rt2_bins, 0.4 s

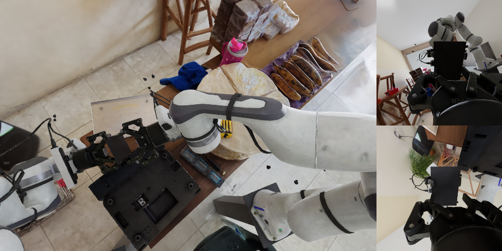R 393 178 296, -3 93 -37, -90 -18 -40, 88. L 414 176 264, -3 -95 31, -90 -11 -42, 77. Camera 224 100 914, 28 -25 -93, -32 -93 15

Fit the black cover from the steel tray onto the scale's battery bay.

0 128 129 128 128 128 128 0 128 128 128 128 128 128 147
